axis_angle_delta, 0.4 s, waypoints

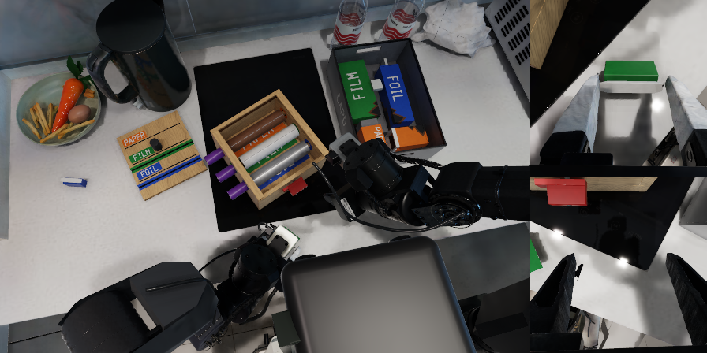R 284 -146 136, 41 16 -90, 36 -93 0, 62. L 225 -17 42, 45 -59 -67, -79 -61 1, 46. Camera 162 40 743, 29 -7 -96, -24 -97 0

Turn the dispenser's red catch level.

right position: -1.0 -4.3 1.5; rotation: 0.50 0.32 -0.80 0.4; gripper: 6.2
left position: -0.5 -1.4 -1.8; rotation: -0.63 -0.68 -0.37 2.3; gripper: 0.1
